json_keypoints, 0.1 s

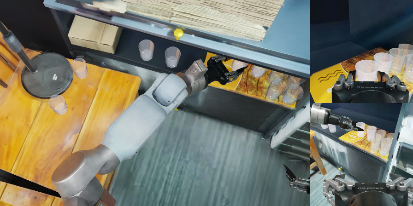R 295 -339 128, 78 19 -60, 26 -97 2, 104. L 627 -235 75, 41 -83 -37, -90 -44 0, 48. Camera 124 84 1196, 33 -3 -95, -9 -100 0
{"right": {"points": [201.9, -362.5, 199.7, 279.4, -279.7, 126.5, 311.2, -399.1, 129.5]}, "left": {"points": [577.4, -135.5, 120.2, 596.5, -250.3, 75.4, 657.2, -220.2, 75.5]}}

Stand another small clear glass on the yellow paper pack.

{"left": {"points": [578.8, -140.0, 114.7, 605.3, -251.0, 69.7, 650.6, -228.7, 69.8]}}
